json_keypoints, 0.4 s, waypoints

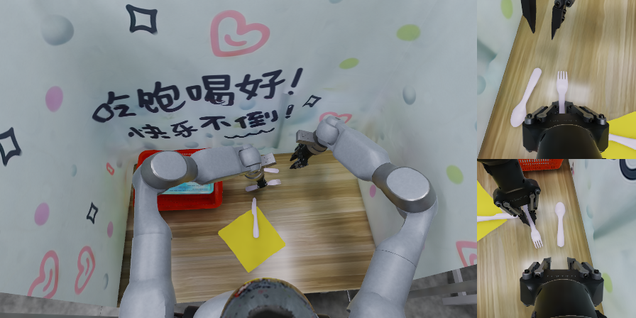R 619 -145 109, 6 31 -95, 100 -4 5, 34. L 549 -42 43, 12 -28 -95, -94 -33 -2, 13. Camera 29 36 1257, 46 3 -89, 6 -100 0
{"right": {"points": [611.5, -182.3, 222.4, 592.0, -143.8, 107.3, 645.5, -145.7, 110.1]}, "left": {"points": [534.8, -8.1, 157.8, 533.8, -46.9, 43.0, 564.8, -36.1, 43.8]}}

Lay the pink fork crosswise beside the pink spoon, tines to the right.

{"right": {"points": [610.5, -181.4, 222.5, 591.5, -143.4, 107.0, 645.8, -145.8, 110.1]}, "left": {"points": [573.1, -3.7, 152.1, 571.0, -39.5, 37.2, 590.9, -37.8, 38.0]}}
